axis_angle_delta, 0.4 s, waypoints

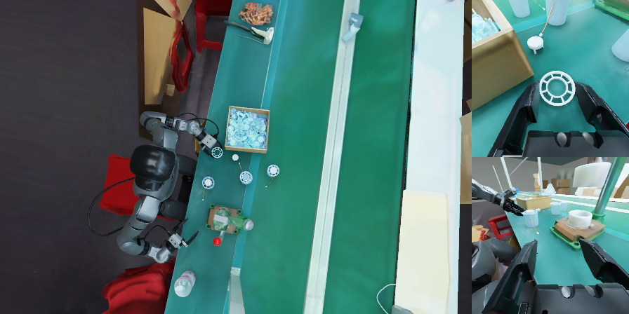R 138 -175 56, 54 84 -10, 84 -54 0, 66. L 170 186 9, 72 -40 -57, -49 -87 0, 52. Camera 322 -117 1432, -4 20 -98, 98 20 0

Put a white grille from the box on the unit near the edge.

right position: 0.0 0.0 0.0; gripper: 6.6
left position: -0.1 -2.7 6.7; rotation: 0.01 0.04 -1.00 10.6; gripper: 4.1
